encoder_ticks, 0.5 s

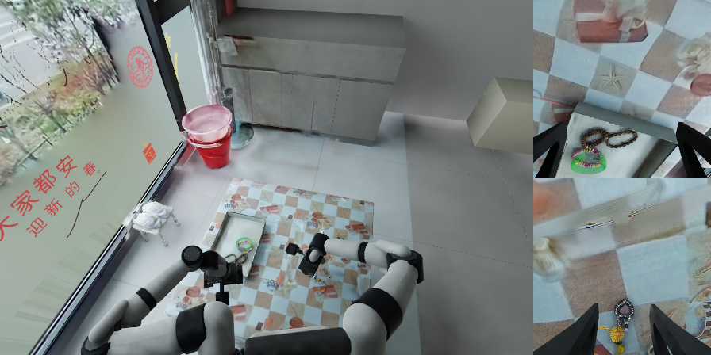R joints -59 43 -82 -99 60 54 -2, 373 -133 44, 6 11 -99, 82 -57 -1, 42. L joints -24 80 -32 -138 -36 -46 -77, 309 196 148, 2 4 -100, -2 100 4, 90. Camera -87 42 1148, 67 -3 -74, -9 -100 -3
1377,2534,1109,927,2735,2662,2029,42,1773,2957,1688,482,1640,1522,1172,90

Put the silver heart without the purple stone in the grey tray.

1371,2558,1097,912,2779,2672,2069,44,1773,2957,1688,482,1640,1522,1172,89
